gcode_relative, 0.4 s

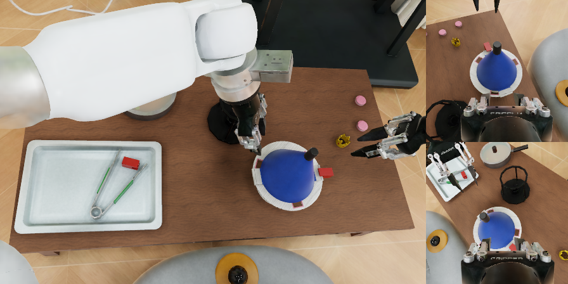R 402 -228 483, 16 45 -88, 74 -64 -19, 45. L 430 -40 442, -16 -45 -88, -94 33 1, 46. Camera 158 198 1068, 39 -20 -90, -10 -98 18

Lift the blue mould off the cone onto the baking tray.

T1 G91 G1 X1.7 Y-8.6 Z-23.0 A3.9 B-2.6 C6.0 S44.1
T2 G91 G1 X-6.7 Y-41.1 Z22.9 A-0.7 B0.3 C-0.2 S46.3
